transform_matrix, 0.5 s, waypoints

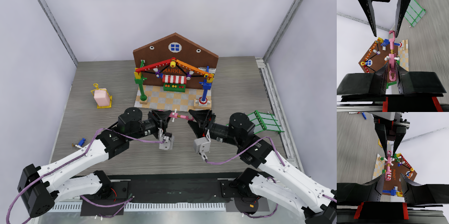R 207 -66 279, 39 91 -16, 39 -1 92, 47. L 236 15 251, 41 -87 -28, -48 5 -88, 20. Camera -162 7 966, 50 1 -87, -1 -100 -2
right matrix: -0.837 0.387 0.387 0.207 0.417 -0.007 0.909 -0.066 0.354 0.922 -0.156 0.279; gripper: 0.047
left matrix: -0.776 -0.477 0.412 0.236 -0.493 0.053 -0.868 0.015 0.393 -0.877 -0.276 0.251; gripper: 0.020

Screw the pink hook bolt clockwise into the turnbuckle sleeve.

right matrix: -0.666 0.650 0.365 0.207 0.404 -0.097 0.910 -0.065 0.627 0.754 -0.198 0.280
left matrix: -0.791 -0.462 0.401 0.235 -0.467 0.033 -0.883 0.010 0.395 -0.886 -0.242 0.262; gripper: 0.000
